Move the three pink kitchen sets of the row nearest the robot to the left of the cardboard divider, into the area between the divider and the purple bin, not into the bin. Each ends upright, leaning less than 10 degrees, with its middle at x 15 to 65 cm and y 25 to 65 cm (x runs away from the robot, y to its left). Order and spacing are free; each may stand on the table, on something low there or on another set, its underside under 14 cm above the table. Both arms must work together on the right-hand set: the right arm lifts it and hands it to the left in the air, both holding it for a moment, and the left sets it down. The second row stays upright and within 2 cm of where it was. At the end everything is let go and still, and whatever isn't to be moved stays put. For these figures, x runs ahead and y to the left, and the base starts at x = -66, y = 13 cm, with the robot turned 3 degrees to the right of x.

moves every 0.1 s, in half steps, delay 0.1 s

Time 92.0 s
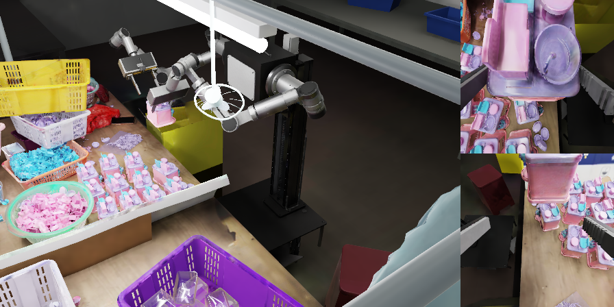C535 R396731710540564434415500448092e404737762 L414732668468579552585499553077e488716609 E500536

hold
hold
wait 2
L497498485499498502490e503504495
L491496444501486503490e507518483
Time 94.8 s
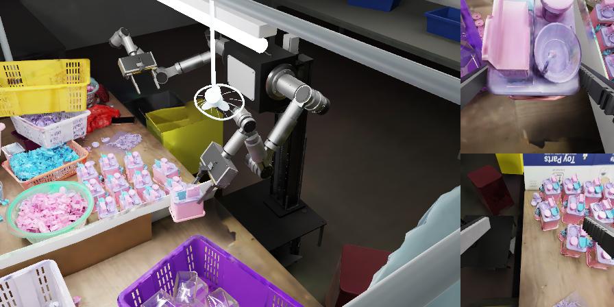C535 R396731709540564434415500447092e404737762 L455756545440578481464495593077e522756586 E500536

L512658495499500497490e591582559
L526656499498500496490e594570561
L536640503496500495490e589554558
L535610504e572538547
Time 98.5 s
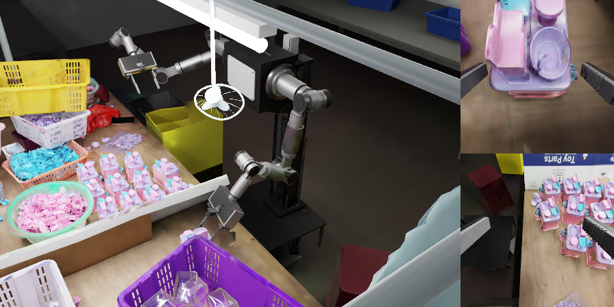C535 R396731709540564434415500447092e404737762 L462800545443579479464499593091e548776604 E500536

L498470499
L498470499
L500472500
L500480500
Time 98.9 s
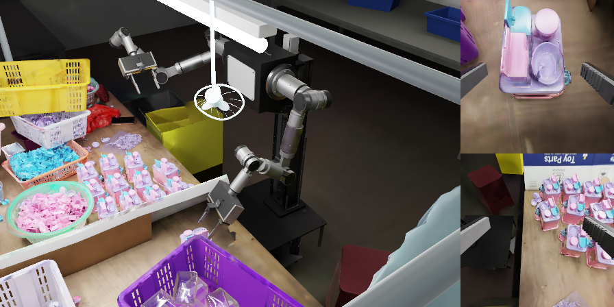C535 R396731709540564434415500447092e404737762 L462793544443579478464499593091e545774601 E500536

L501492498
hold
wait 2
L482474503498506503500e481492493
L437408512490520513500e436472485
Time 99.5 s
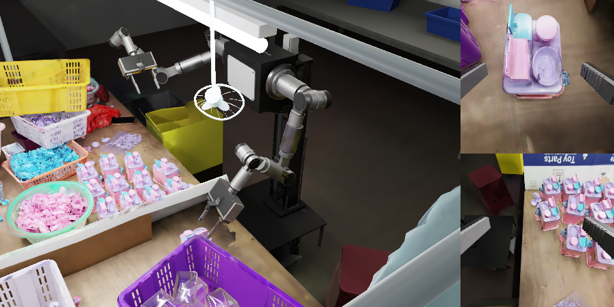C535 R396731709540564434415500447092e404737762 L462791544443579479465500593091e542773600 E500536

L399336526481534521500e394446479
L389294538473540526500e376426477
L410302542474536524500e389420483
L447364531481524517500e429442490
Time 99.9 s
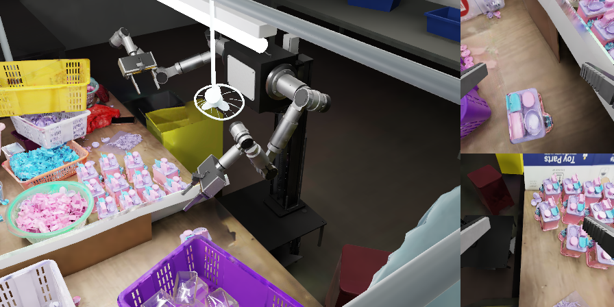C535 R396731709540564434415500447092e404737762 L443758550427566483487511599091e525763597 E500536

L480442514491510507500e472474497
L496488502
hold
hold
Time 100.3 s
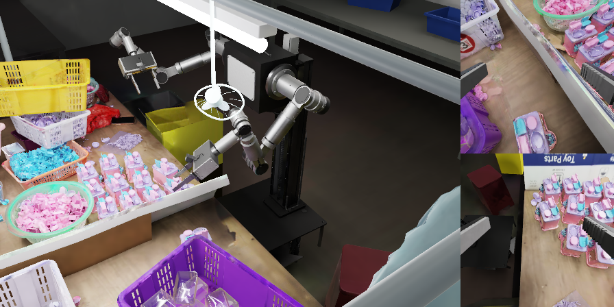C535 R396731709540564434415500448092e404737763 L438745553422561485494517598091e516757596 E500536

hold
L488506516501506498500e499500502
L462528561499522490500e494496503
L436556616499544478500e488492505
L428582660498558471500e483488506
L443602685497566466500e480486509
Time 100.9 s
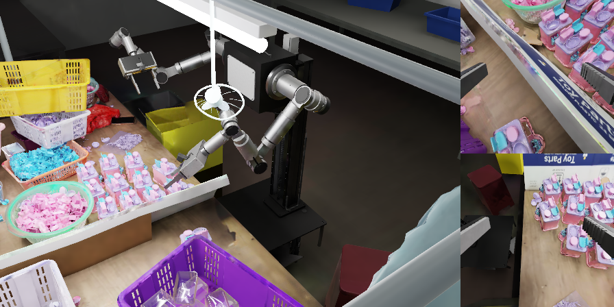C535 R396731709540564434415500447092e404737762 L427757575431572506525516596091e514755597 E500536

L473614691496568460500e479484508
L500614677497564461500e479484508
L521602648497554466500e480486509
L530580606496540472500e486490508
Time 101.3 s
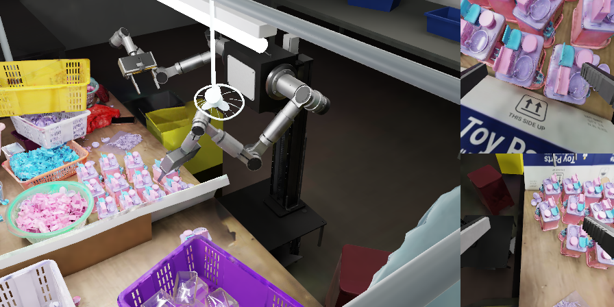C535 R396731709540564434415500447092e404737762 L425781613463588530568504573091e510753598 E500536

L523548560499522483500e491492504
L510516522500508493500e497498501
L502502504
hold
